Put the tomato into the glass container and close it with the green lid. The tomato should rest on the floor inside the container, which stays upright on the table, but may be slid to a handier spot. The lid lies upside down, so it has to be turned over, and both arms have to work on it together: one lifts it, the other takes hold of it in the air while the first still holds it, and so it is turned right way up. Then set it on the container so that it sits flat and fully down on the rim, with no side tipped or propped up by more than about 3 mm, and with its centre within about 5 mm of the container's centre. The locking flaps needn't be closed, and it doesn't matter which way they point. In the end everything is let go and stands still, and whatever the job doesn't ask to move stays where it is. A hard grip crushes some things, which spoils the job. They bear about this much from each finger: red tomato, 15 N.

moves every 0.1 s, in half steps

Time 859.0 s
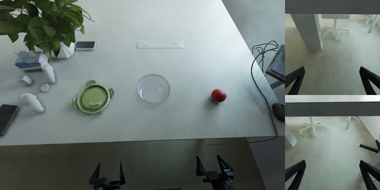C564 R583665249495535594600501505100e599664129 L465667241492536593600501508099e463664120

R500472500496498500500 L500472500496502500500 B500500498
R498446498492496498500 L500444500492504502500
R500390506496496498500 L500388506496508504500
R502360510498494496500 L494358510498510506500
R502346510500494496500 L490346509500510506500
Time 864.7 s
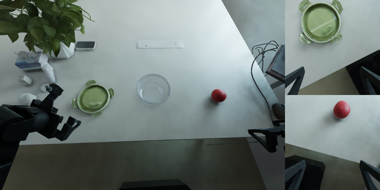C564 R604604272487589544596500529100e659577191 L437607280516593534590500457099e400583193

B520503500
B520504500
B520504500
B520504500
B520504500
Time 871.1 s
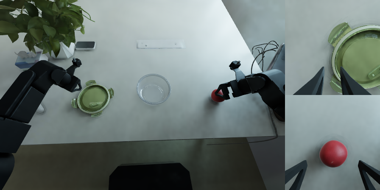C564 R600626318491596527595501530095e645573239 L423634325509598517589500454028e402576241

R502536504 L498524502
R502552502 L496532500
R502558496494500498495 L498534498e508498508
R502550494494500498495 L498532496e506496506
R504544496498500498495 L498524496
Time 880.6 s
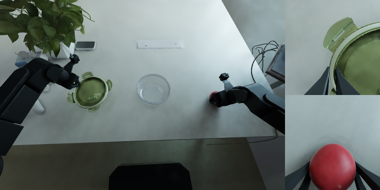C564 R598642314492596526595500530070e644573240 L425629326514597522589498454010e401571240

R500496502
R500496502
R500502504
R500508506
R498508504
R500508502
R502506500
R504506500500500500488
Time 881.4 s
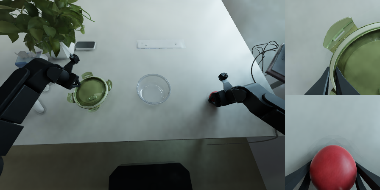C564 R597642315491596527595500530070e643573240 L425629326514597522589498454010e401571240

R504504500500500500488
R504504500498502500493
R504504500
hold
hold
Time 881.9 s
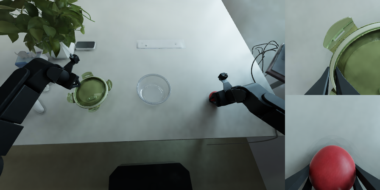C564 R597642315491596527595501530060e643573241 L425629326514597522589498454010e401571240

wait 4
R502482500 L502496500502500498491
R502462498 L504492500506500494491
R500434502 L506488498508498490491
R496412504 L504488494509498488491
R496418510510498502500 L498494492506500494491
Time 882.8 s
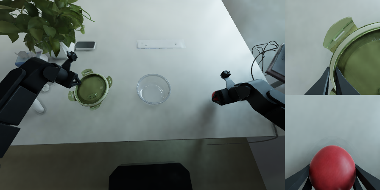C564 R598636314493597523596500529060e643571240 L427625327520594529589495455010e399570238

R490414507510496502500 L500498492506500494491
R486410499506498502500 L504496492508500490491
R484418505510498502500 L500498490504500492491
R459434510510494502500 L498498492504500494491
R436454505504492502500 L504498494506500492491
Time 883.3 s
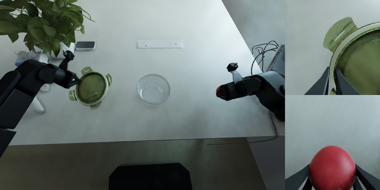C564 R596626315493597523596500527060e643567240 L428623328525590535589493455010e397571235

R423452508506488502500 L504498492506500492491
R411454510506486502500 L502498490504500492491
R415462510506490502500 L500496490506498492491
R416468508506490502500 L500496492506498492491
R412468506506488502500 L502496490504500492491
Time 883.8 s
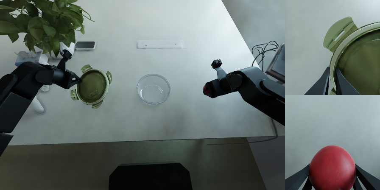C564 R580624317492597523595500531060e635566250 L430621328531586541589489455010e395572233

R412468508504488502500e454470538 L504498494506500492491
R416468506504490502500e454466536 L502498492506500492491
R423466512508490498500 L502498490506500492491
R423472510506492500500 L500496492506500492491
R427474511504492500500 L502496492504500492491
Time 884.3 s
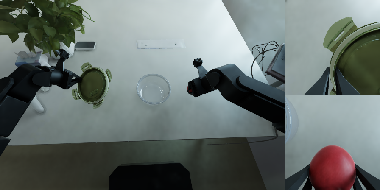C564 R561623318491597521593501537060e624564259 L431618328537580547588486454010e394573230

R425474512504492500500 L502496492506500492491
R427472515504496500500 L502496492506500492491
R429472513504494500500 L502496490506500492491
R427472513504492500500e443470525 L502496492506500492491
R429472513e441468525 L504496490506500492491
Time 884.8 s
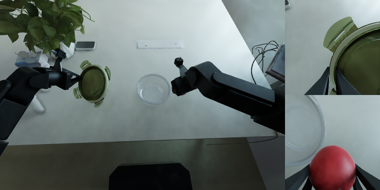C564 R545624318490598519591502541060e612563266 L433616328542575552587484454010e393573228

R435468517506496498500 L502496492506500492491
R427470515504494502500 L502496490506500492491
R429470517504494502500 L502496492506500492491
R435470515504496500500 L502498492504500494491
R457472510 L500500492
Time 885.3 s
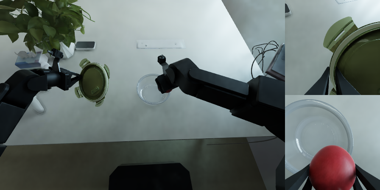C564 R529624321491598519590500544060e597562272 L434614328546568557586481453010e391574226

R466472508504498502500 L500500492502500496491
R469472511e472468503 L498500492
R463472510504496502500e466466502 L496502492502500496491
R469468511508494498500 L500502492
R477468511506498500500 L498502492500500498491
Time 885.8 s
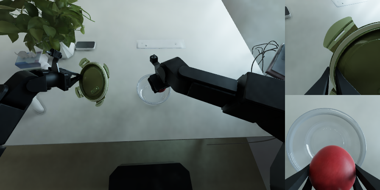C564 R521624322490598518589501545060e589560274 L435613328548566558585480452010e391575225

R482470509 L498502492502500498491
R482470509 L498502494
R480470507 L496504492500500498491
R480470507 L498504494
R482472505e484468497 L496504494
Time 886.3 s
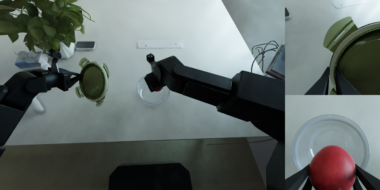C564 R517624322489598517589502545060e586560275 L435612328549564559585479452010e391575225

R488472503e490468496 L498502494
R498468508508496498500 L498502496
R498468508506498500500 L498502496
R498470508
R498476506
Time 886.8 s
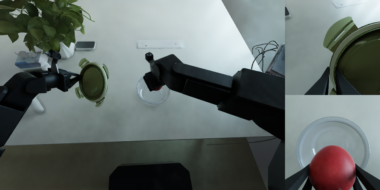C564 R516621323490598519589501546060e584557274 L435613327549564559585479452010e390575225

R498488502
R498496500
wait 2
R500520498 L504494500506498494491
R500544496 L508490500510498490491
R502574492 L510488496511500488491
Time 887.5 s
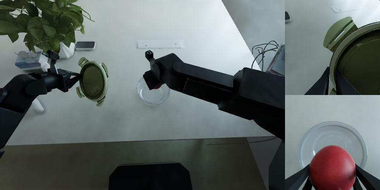C564 R516621324488597522589500546060e584557274 L436611327552558563584477452010e390576223

R505596488 L512484501513500487491
R505582486494498498500 L510488500510500490491
R502564490 L510490498510500490491
R500554498 L514484499515500485491
R502552498 L514482499515500483491
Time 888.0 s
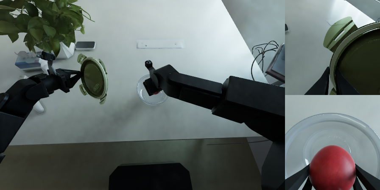C564 R516633324489597522589500546060e584564275 L438607328557544569582473449010e389578221

R500556492 L514484499515500485491
R500542492496500498512 L516482501517500485491
R500524494496500498512e500524502 L516482501517500485491
R500512496498500500519e502518500 L514484501517500485491
R496514490496500502513 L516484499515500485491
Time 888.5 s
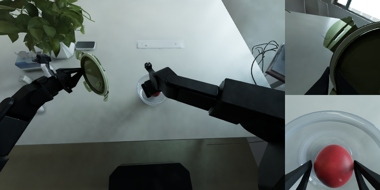C564 R516637325489597522589499546077e584568276 L442601328562524575578470445010e388581220

R503490488496500500507 L516484499515500485491
R503464488 L518480501517500483491
R498438490 L516486501515500487491
R496420494 L518492501511500488491
R500424492 L522492501510502490491
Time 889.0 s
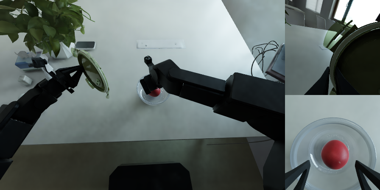C564 R516625324490597521589499546083e585561275 L443596328562503578575467442010e388584219

R506460490 L520496501506502494491
R507464484508496508500 L524492503508502492491e508522510
R507458476515492515500 L530484503515502487491
R506444466523488521494 L536484506519504483491
R502442462525486523494 L540486504517506485491
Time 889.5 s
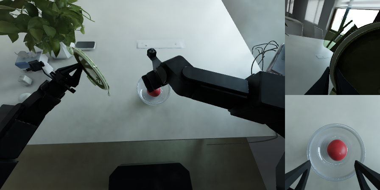C564 R515612321478592533587503550079e593556272 L445592328561486578571465439010e389587219

R502450454525484521493 L544498508508504492491
R502452456527484519500e565522483 L544506508
R500452454527484519494e561526483 L564502505
R498458452523486523500 L580502502
R502474452521484521494 L592500501502508498491
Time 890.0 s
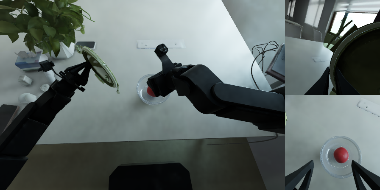C564 R514595313457574553580503560069e607558268 L454591329559483579571465439010e391590223

R504472454523486521500 L590500500502506500491
R506466456523488521494 L588502500500506502491
R502466452523484521500 L586502498500508500491e526528533
R502466454525486521494 L588500498502508500491e530530536
R506468456523488519500 L586496500502506498491
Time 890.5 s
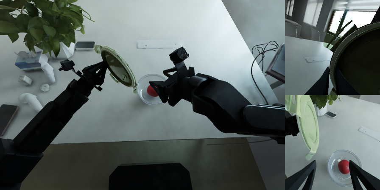C564 R514581306439548563572501569059e616562264 L469592330560484579571465439010e395595229

R502468456523486519495 L584498500502506500491
R504464458523486521500e535546484 L584496498502506500491
R495498484509492510495e510544499 L562498497502506500491
R482528507 L540496496504506500491
R475534521496500500494 L520496499
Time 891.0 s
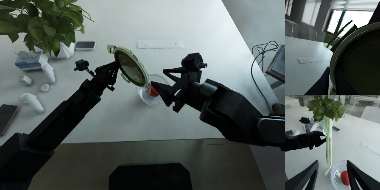C564 R512574302430531564568498574051e620567262 L479592330560483578570464438010e399597234

R471536525 L518498501
R479536523 L518498501
R489530516 L518498501
R491528512 L516498501
R490528510 L510498500
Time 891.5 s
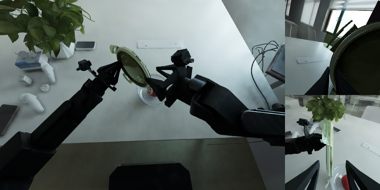C564 R508575306430531565568499574048e616568265 L481592330561483577569465437010e400597235

R487530511 L504498502
R487532511
R489532512
R490532510
R492528506
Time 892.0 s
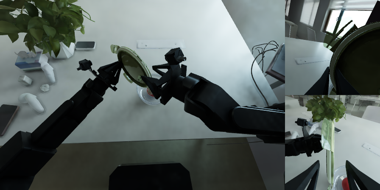C564 R506577308430531564568499574048e613569266 L482592330562482577569465437010e401597235

R498526504
R498524502
R500524502
R500524502
R500524502
R498520500
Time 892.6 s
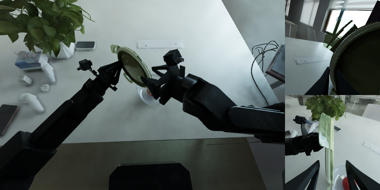C564 R505579308431533564568500574048e613570266 L482592330562482577569465436010e401597235

R498510500
hold
hold
hold
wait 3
R496500500500500500482
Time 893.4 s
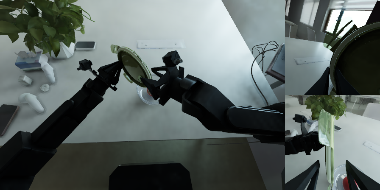C564 R505580308430533564568500574043e613570267 L482592330562482577569465436010e401597235

R492502498500500500482
R492502498500500500462 L500500500500500500507
R498500498500500500471
R502500500500500500486
R502500500500500500487
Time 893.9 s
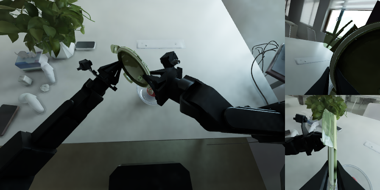C564 R504580308430533564568500574014e612570267 L482592330562482577569465437010e401597235

R502498500500500500487
R502500500500500500487
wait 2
L500500500498500500518
L500500500498500500518
L500500498500500500512
L502498494
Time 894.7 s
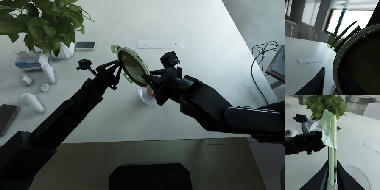C564 R504580308431533564568500574014e612570267 L481592331561483578570465438026e400597235

L504498494
L504498494
L504500494
L487498477
L474500461
R504502500506498496490 L457498444
R508508502512498493490 L436508447
R514508505512500493490 L432510461496494502500
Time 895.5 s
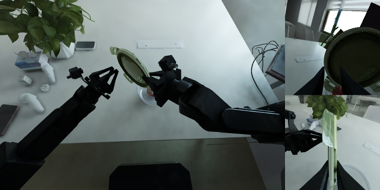C564 R504582308430532564566494575014e612570267 L476590320564482575567466434027e394595226

R518506505514498491490 L436506461492496506512
R520504505521496487490 L436502455488498509512
R524510507521498485490 L428498449489498512507
R518496505514498491490 L443500469494496508500e474482445
R512488503514496493490 L449504472492496506511e478482447
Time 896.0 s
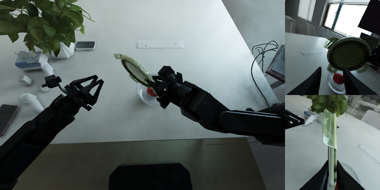C564 R507588309431532565563480576014e615569265 L465589310566490574568467435038e386588213

R514490505520496491490 L446502459488500507511
R522498507523498487490 L428498449487498511507
R520496507514500491490 L439498473494494508500
R516490503516498491490 L449500474494496508511
R514490503523496489490 L446502461488500509511
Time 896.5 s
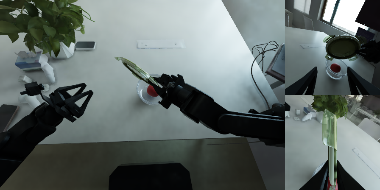C564 R509590309432529567556462574014e616568264 L457588298571500570566465433056e382581201

R520498505523496487490e517490489 L424498450487496511507
R516494503514498493490e512496491 L439498473494492508500
R518500505516498491490 L468504495496492504500
R522510505527494483490 L486508503
R530520509529494477490 L488506503
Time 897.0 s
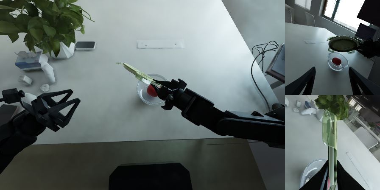C564 R512594309430525567545442568014e619567263 L450587293570505571568466435060e380574191

R531510512531496479490 L488506505
R529502513531496481490 L488506505
R531508516531496479490 L490504504
R533508520533496480490 L490502504
R533506520531496479490 L490502504
